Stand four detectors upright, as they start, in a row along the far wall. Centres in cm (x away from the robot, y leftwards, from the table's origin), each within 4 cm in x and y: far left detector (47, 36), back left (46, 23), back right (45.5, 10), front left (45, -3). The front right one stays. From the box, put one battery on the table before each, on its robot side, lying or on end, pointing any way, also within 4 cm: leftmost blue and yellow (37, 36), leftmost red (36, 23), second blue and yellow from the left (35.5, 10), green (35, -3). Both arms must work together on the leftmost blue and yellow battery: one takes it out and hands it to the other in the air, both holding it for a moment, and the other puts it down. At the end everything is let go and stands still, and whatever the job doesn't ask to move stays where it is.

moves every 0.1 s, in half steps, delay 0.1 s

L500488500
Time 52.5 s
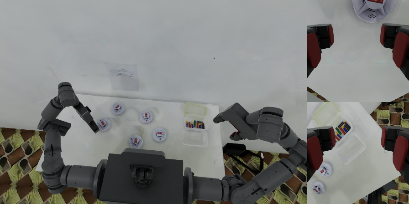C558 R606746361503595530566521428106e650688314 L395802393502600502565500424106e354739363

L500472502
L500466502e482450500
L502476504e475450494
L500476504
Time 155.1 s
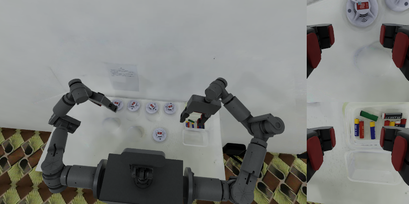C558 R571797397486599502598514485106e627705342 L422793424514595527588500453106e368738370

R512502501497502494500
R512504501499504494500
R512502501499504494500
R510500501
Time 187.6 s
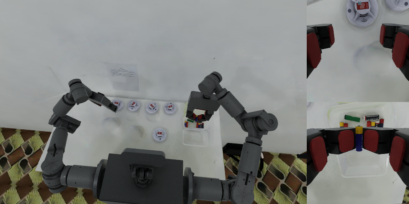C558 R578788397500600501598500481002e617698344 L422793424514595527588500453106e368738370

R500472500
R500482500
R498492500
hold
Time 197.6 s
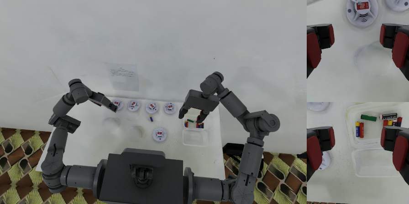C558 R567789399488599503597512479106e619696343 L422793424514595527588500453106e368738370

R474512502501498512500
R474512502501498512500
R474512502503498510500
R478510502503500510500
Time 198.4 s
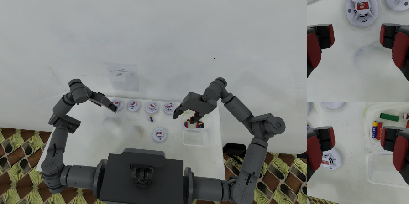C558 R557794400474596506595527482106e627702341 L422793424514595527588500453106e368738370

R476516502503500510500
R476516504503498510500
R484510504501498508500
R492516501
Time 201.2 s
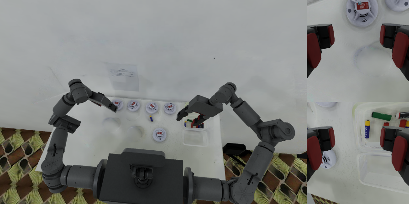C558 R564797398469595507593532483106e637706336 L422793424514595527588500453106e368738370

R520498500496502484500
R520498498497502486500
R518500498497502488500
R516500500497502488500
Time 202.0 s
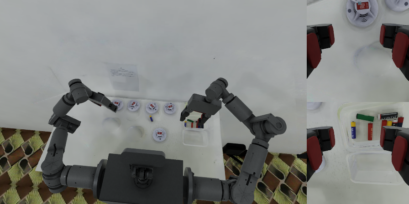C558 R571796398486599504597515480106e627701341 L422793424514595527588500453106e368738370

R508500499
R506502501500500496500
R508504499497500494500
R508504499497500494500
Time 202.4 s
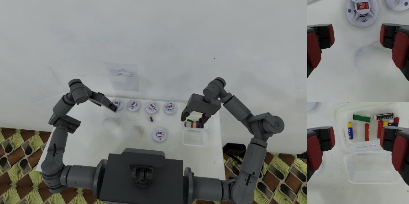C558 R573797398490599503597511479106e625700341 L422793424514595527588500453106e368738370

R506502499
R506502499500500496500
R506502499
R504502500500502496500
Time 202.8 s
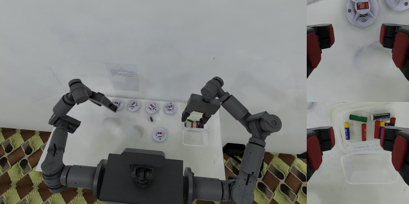C558 R574797398493600502597508479106e623700342 L422793424514595527588500453106e368738370

R504502500
R504502500500500496500
R506502499
R504502500500500496500
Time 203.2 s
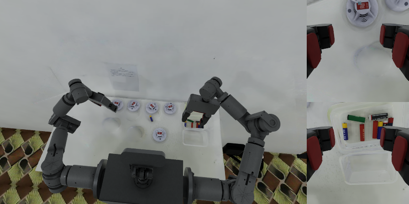C558 R575798398495600502597505478106e622700343 L422793424514595527588500453106e368738370

R504502500
R504502500498500496500
R504502502
R504502502500500496500
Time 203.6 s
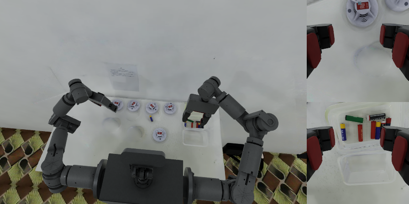C558 R576798398497600501597503478106e620700343 L422793424514595527588500453106e368738370

R504502500
hold
hold
hold
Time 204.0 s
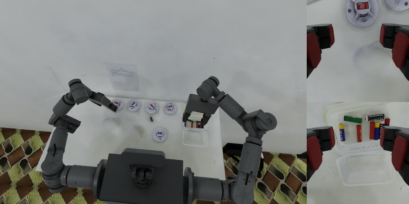C558 R576798398499600501597501478106e619700344 L422793424514595527588500453106e368738370

hold
R500500500500500500460
R500500500500500500460
R500500500500500500479
R500500500500500500461
R500500500500500500511
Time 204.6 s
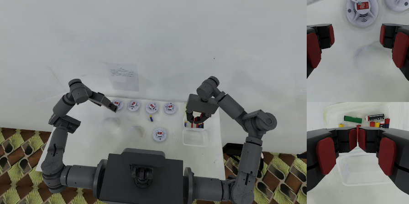C558 R576798398499600501597501478023e619700344 L422793424514595527588500453106e368738370

hold
hold
R500500500500500500524
hold
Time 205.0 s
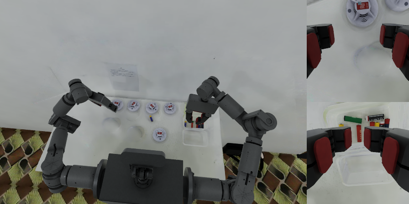C558 R576798398499600501597501478029e619699344 L422793424514595527588500453106e368738370

R500500500500500500508
R500500500500500500512
hold
R500500500500500500514
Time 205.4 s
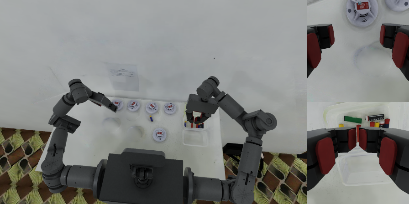C558 R576798398499600501597501478023e619699344 L422793424514595527588500453106e368738370

hold
hold
R500500500500500500524
hold
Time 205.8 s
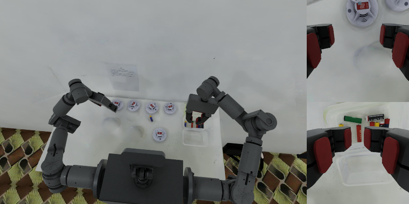C558 R576798398499600501597501478029e619699344 L422793424514595527588500453106e368738370

R500500500500500500508
R500500500500500500511
hold
R500500500500500500514
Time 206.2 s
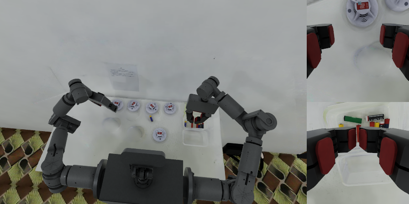C558 R576798398499600501597501478024e619699344 L422793424514595527588500453106e368738370

hold
hold
R500500500500500500524
hold
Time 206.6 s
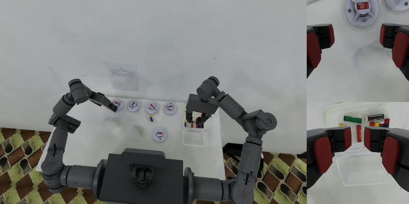C558 R576798398499600501597501478028e619699344 L422793424514595527588500453106e368738370

R500500500500500500507
R500500500500500500510
hold
R500500500500500500515
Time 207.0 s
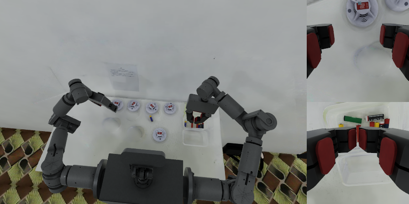C558 R576798398499600501597501478023e619699344 L422793424514595527588500453106e368738370

hold
hold
R500500500500500500523
hold
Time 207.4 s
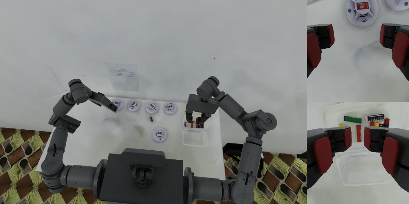C558 R576798398499600501597501478031e619699344 L422793424514595527588500453106e368738370

R500500500500500500505
R500500500500500500514
hold
R500500500500500500510
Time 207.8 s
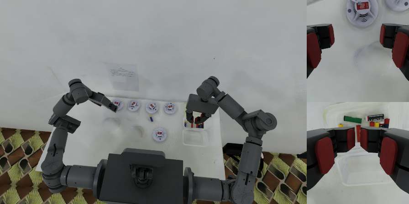C558 R576798398499600501597501478026e619699344 L422793424514595527588500453106e368738370

hold
hold
R500500500500500500519
hold
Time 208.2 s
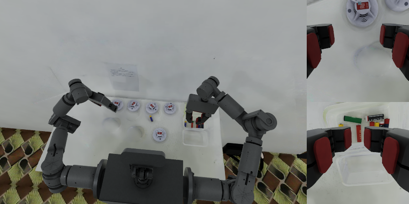C558 R576798398499600501597501478032e619699344 L422793424514595527588500453106e368738370

hold
R500500500500500500515
hold
R500512498500498500511
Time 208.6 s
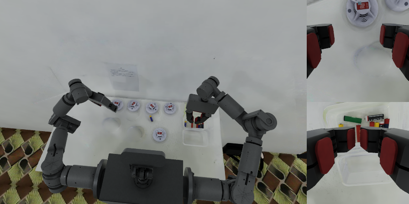C558 R576798398499600501597501478026e619700344 L422793424514595527588500453106e368738370

R500524498500496500500
R500526498500496500500
R502524500500496500520
R502524498500494500500
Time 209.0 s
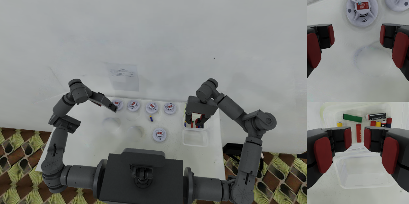C558 R576802397499600501598501480031e620701344 L422793424514595527588500453106e368738370

R502522498500494500505
R500520500500496500511
R500518500
R500516500500500500510
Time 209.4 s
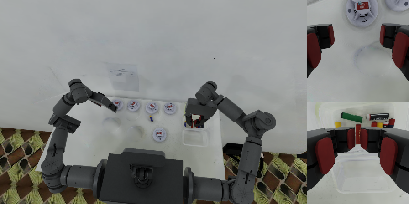C558 R576807397499600501599501484026e621704344 L422793424514595527588500453106e368738370

R500514500
R500508500
R500508502500500500518
R502510502
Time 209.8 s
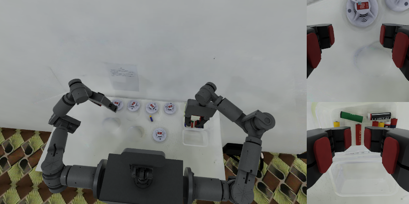C558 R576809397499600501599501484033e621705345 L422793424514595527588500453106e368738370

R500510500
R500510500500500500522
R500508500
R500506500500500500508
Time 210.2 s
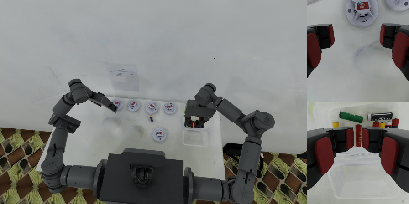C558 R576811397499600501599501484027e621706345 L422793424514595527588500453106e368738370

R500506500500500500510
R500506500
R500506500500500500514
R500504500
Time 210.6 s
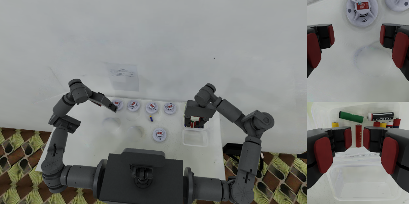C558 R576813397499600501599501484031e622706345 L422793424514595527588500453106e368738370

R502504500
R502504500500500500506
R500504500
R500504502500500500512
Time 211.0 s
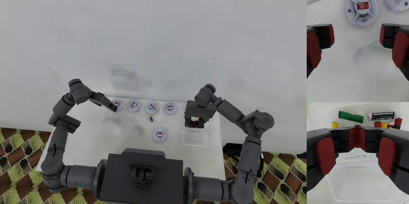C558 R576813397499600501599501483024e622707345 L422793424514595527588500453106e368738370

R500506502
R500506500
R502506500500500500515
R500504500
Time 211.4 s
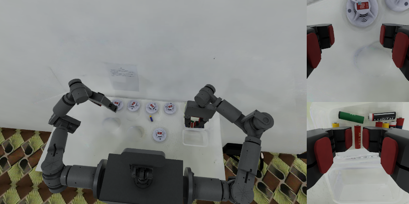C558 R576814397499600501599501483026e622707345 L422793424514595527588500453106e368738370

R500504500500500500508
R500504500
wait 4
R502502500500500500495
R502502500500500500495
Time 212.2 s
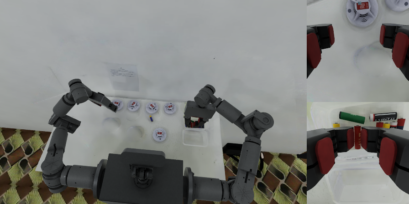C558 R576815397499600501599501483026e622708345 L422793424514595527588500453106e368738370

R500502500500500500489
R508502499500502500489
R504498500500500500496
R502498500500500500495
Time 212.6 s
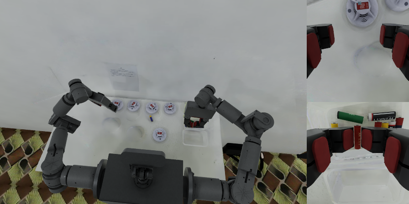C558 R576815397499600501599501483008e622708345 L422793424514595527588500453106e368738370

hold
hold
hold
hold
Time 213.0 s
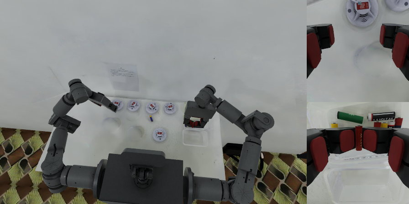C558 R576815397499600501599501483002e622708345 L422793424514595527588500453106e368738370

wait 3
R500488500
R500476500
R500472500
R500470500
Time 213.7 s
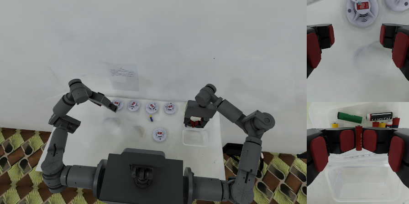C558 R577812397499600501599501483002e622706345 L422793424514595527588500453106e368738370

R500470500
R500482500
R500482500
R498476500
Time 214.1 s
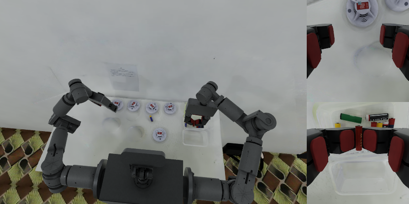C558 R577807397499600501599501483002e622704344 L422793424514595527588500453106e368738370

R498470500
R500470500
R500472500
R500472500
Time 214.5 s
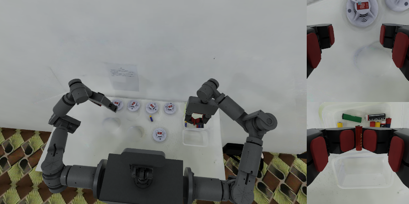C558 R577801397499600501599501483002e620701344 L422793424514595527588500453106e368738370

R500470500
R500472500
R500484500
R498496500
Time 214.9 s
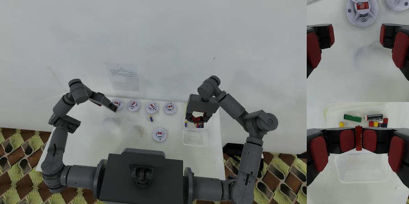C558 R577796397499600501599501483002e619699343 L422793424514595527588500453106e368738370

hold
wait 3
R500488500
R500476500
R500470500
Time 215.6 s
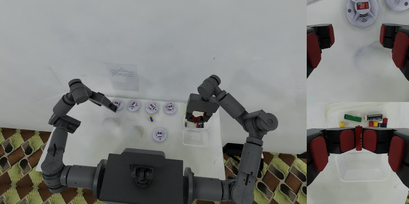C558 R577794397499600501599501483002e618698343 L422793424514595527588500453106e368738370

R500482500
R500482500
R500474500
R500470500
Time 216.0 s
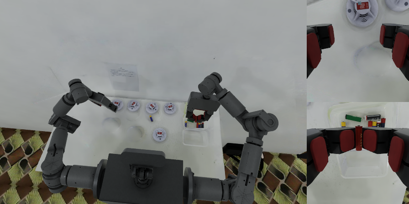C558 R577790397499600501599501483002e617696343 L422793424514595527588500453106e368738370

R500470500
R500472500
R500482500
R500492500
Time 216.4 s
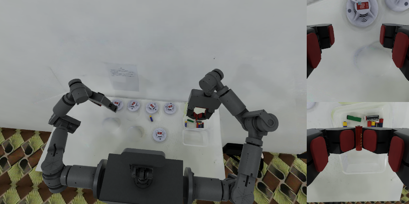C558 R577784397499600501599501483002e615693342 L422793424514595527588500453106e368738370

hold
hold
hold
R489506509504496500500e494502503
R461524536510486497500e481512510
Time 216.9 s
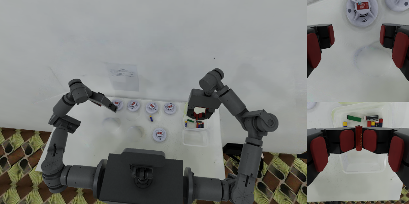C558 R577783398499600502599501484002e614693343 L422793424514595527588500453106e368738370

R420544570518474498500e460524522
R374560590526460500500e446534527
R328566597534448501500e436544528
R281564585537438505500e426552527
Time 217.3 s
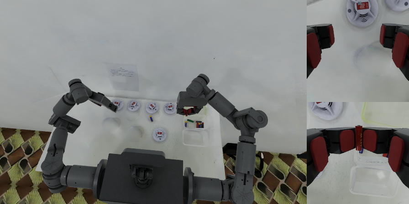C558 R557793412498599517600501506002e606698347 L422793424514595527588500453106e368738370

R244554558537432511500e422556522
R223538520536430515500e423556515
R225520484532434517500e427552509
R251504455528440519500e436544504
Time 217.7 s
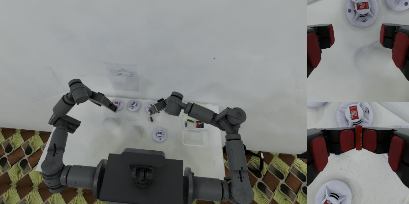C558 R504802421477590536586501552002e591709351 L422793424514595527588500453106e368738370

R304494446520454516500e454534500
R382492459511472511500e470522499
R456496484504490504500e490508499
R492498499
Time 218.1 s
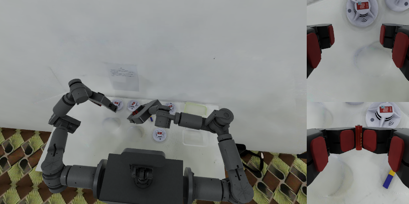C558 R469801412458583537567501574002e582715351 L422793424514595527588500453106e368738370

hold
hold
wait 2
R500508500
R500512500
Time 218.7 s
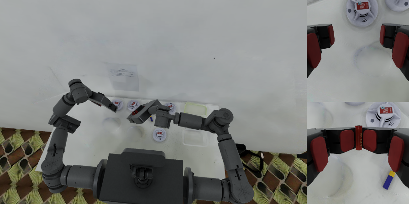C558 R470801412458583538567501574002e581715351 L422793424514595527588500453106e368738370

R500514500
R500512500
R500510500
R500510500
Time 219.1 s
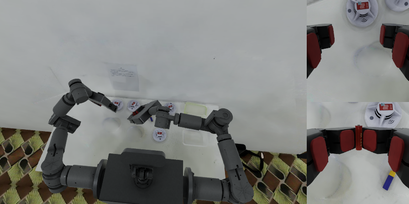C558 R470804413458583538567500574002e581717351 L422793424514595527588500453106e368738370

R500510500
R500508500
R500506500
R498506500
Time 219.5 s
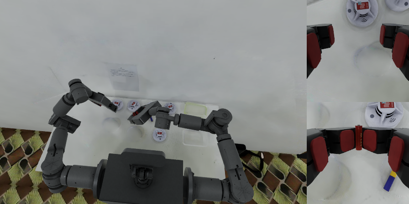C558 R470806413458583538567500574002e581718351 L422793424514595527588500453106e368738370

R498506500
R500506498
R500506500
R500504500
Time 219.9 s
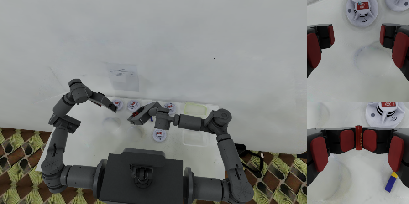C558 R470807413458583538567500574002e581718351 L422793424514595527588500453106e368738370

R500504500
R500504500e504514502
R500506500e504514502
R500506500
